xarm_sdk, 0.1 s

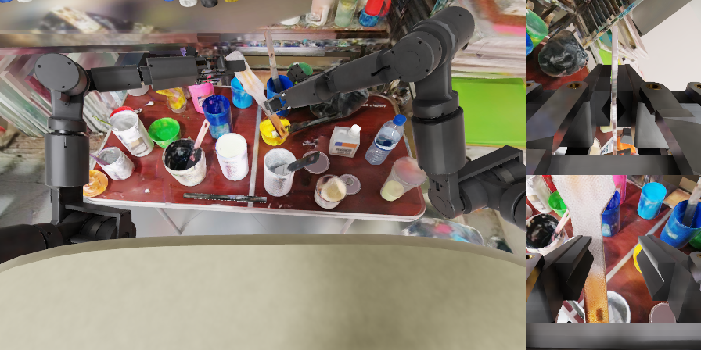R 586 -37 340, 53 47 -71, 63 -78 -4, 38. L 646 58 388, 39 -90 -21, -45 -38 81, 4. Base. Head 0 60. Camera 119 -2 785, 50 0 -87, -1 -100 -1
right.set_servo_cartesian([586.2, -36.9, 340.3, -177.1, -44.9, 37.1])
right.set_gripper_position(419)
left.set_servo_cartesian([646.3, 57.9, 388.5, 104.5, -33.3, 15.3])
left.set_gripper_position(40)
base.move(0.0, 0.0, 0.0)
head.move(0.0, 60.2)

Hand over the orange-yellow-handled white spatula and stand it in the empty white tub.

right.set_servo_cartesian([626.4, -24.3, 332.0, -168.0, -39.8, 26.0])
right.set_gripper_position(304)
left.set_servo_cartesian([653.1, 68.9, 382.9, 106.5, -37.0, 14.3])
left.set_gripper_position(0)
